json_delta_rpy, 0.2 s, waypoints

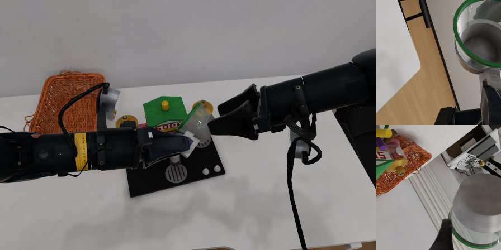R 276 -91 349, 17 86 -48, -81 40 44, 65. L 246 -18 327, 14 -96 -26, -32 -29 90, 8. Camera 8 -5 695, 60 -7 -80, -11 -99 0

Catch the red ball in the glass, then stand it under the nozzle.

{"right": {"position": {"x": -1.0, "y": -1.9, "z": 0.1}, "rotation": {"roll": -0.9, "pitch": -0.8, "yaw": 0.4}}, "left": {"rotation": {"roll": -0.1, "pitch": 0.0, "yaw": 0.1}, "grip": 0.00}}
